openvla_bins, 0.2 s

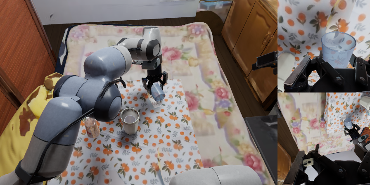R 424 -77 700, -29 19 94, -96 -12 -27, 88. L 93 -7 1118, 11 84 53, 92 -29 26, 65. Camera 958, 0 -62 -78

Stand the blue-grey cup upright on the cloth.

128 128 128 128 128 128 255 130 131 120 119 107 110 72
